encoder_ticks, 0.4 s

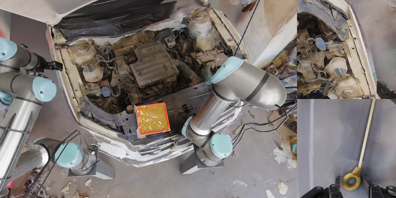R joints 47 -79 133 -149 -81 21, 443 -556 22, 19 5 -98, 88 44 19, 46. L joints 73 -125 112 -104 -81 -17, 380 456 416, 48 2 -88, -4 100 0, 87. Camera -192 -3 1046, 51 -3 -86, -6 -100 0
2582,1144,3557,350,1130,2292,46,2881,621,3324,867,1127,1859,87

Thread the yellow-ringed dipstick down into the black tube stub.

2583,1152,3559,340,1129,2293,46,2881,621,3324,867,1127,1859,87
